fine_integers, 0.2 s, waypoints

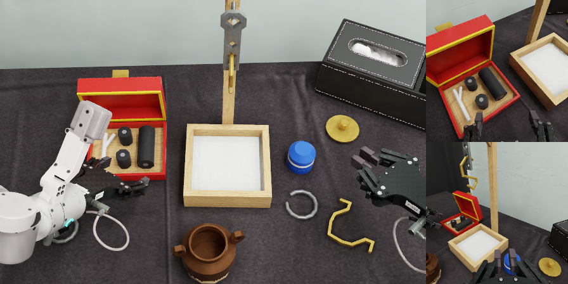R 498 -198 190, 73 67 -14, 68 -73 0, 13. L 538 162 76, 68 -40 -61, -50 -87 1, 70. Camera 89 13 838, 56 0 -83, 1 -100 0
49761,-19840,18959,-19258,-7550,-16721,1262,53790,16231,7636,25387,-6760,12412,7040

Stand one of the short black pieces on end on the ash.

49759,-19843,18954,-19258,-7554,-16718,1304,56722,18666,6228,26068,-6102,12253,7139
